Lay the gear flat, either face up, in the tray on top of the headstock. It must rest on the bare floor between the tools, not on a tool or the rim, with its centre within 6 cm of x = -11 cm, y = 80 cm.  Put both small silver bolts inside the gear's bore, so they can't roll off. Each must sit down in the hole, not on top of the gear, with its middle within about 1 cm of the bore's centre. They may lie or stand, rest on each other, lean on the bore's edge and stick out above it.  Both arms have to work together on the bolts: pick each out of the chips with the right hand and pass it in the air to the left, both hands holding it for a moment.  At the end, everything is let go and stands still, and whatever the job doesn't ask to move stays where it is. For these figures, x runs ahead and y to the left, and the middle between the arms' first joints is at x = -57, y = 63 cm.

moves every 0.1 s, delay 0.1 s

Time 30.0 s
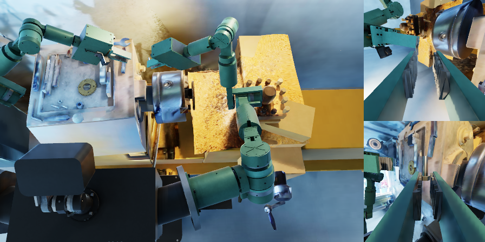C571 R470718381422561512562578504010e549734352 L457712387582558503442582499020e343706357

R477495490494506506490
R490497496497502503490
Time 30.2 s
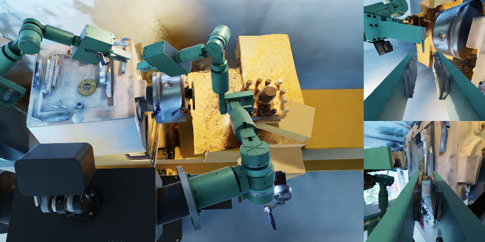C571 R465716379420558513558581497010e545736350 L457712387582558503442582499020e343706357

R497499498
R500500500
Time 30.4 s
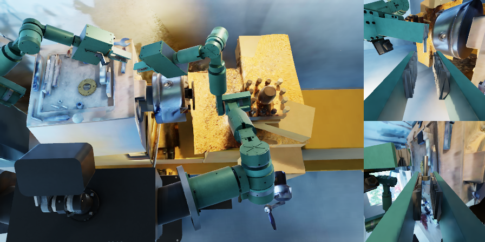C571 R464716378419557512557582497010e544736350 L457712387582558503442582499020e343706357

R500500500
hold
L503502500
L506504500
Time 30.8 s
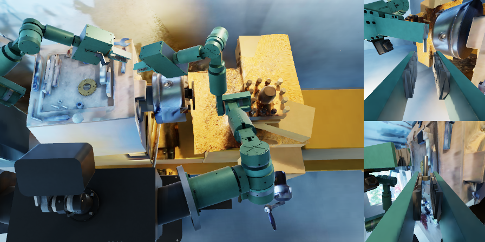C571 R464716378419557512557582497010e544736350 L457712386582557503443582499020e344706357

L511507500
L515510499
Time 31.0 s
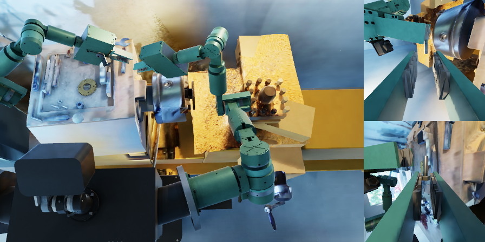C571 R464716378419557512557582497010e544736350 L460714386582557503443582498020e345707357

L513509499
L508506500
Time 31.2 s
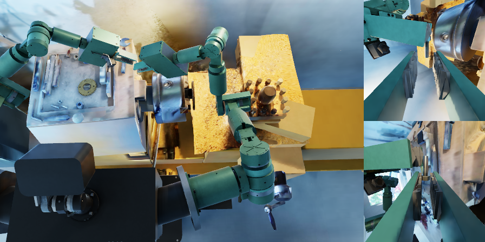C571 R464716378419557512557582497010e544736350 L463716386582557503443582498020e347708357

L504503500500500500479
L501501500500500500479
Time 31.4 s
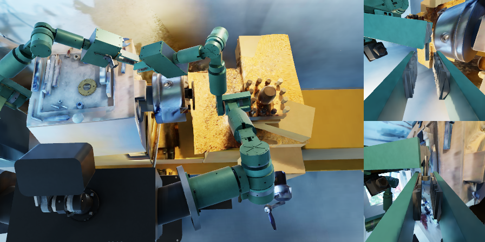C571 R464716378419557512557582497010e544736350 L464716386582557503443582498011e348708357

L500500500501500500489
L500499500501500500495
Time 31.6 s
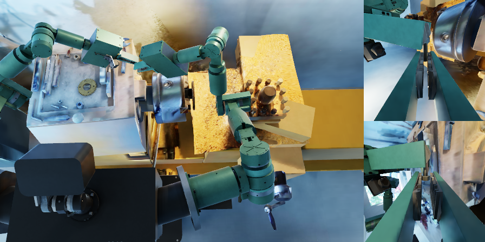C571 R464716378419557512557582497010e544736350 L463717387582557503443582498005e348708356

L500500500500500500495
L500500500500500500495
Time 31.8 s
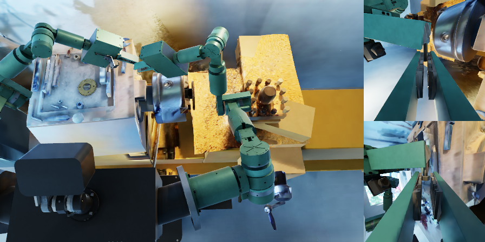C571 R464716378419557512557582497010e544736349 L463717386582557503443582498005e348708356

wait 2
R500500500500501500514
R500501500500500500512
R507495498500500500507
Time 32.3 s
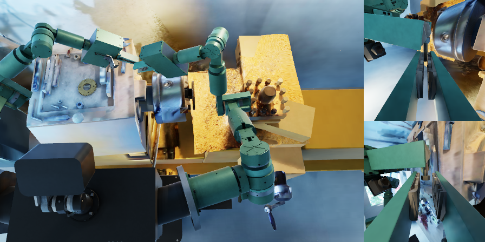C571 R464716378419557513557582497022e544736350 L463717387582557503443582499005e348708356

R514490495
R526488502 L493499500500500501495
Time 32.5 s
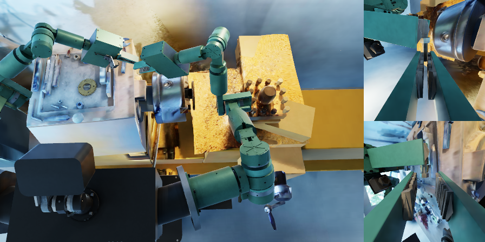C571 R466714377419557512557582496022e545736350 L463717387582557503443582499005e348708356

R537486511 L486498500500500503495
R530491514 L469500500500499508495
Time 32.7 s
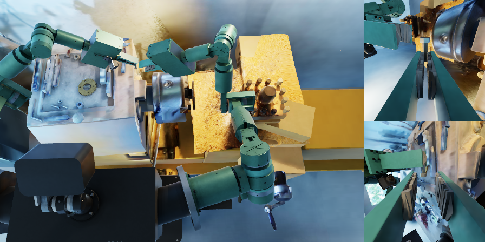C571 R474711379419557512557582496022e549734352 L461717386580559502441580499005e347707357

R518498514 L454500500501499513495
R508500508 L449509500502499519495
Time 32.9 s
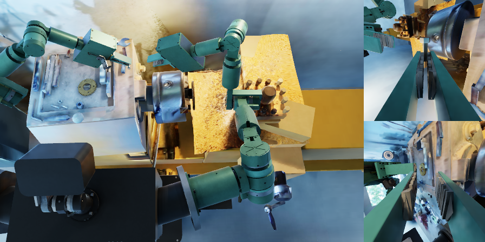C571 R478711382419557512557582496022e552732354 L451717385574567503433574499005e343704358

R502500502 L449518499502499524495
L450522499503499527495
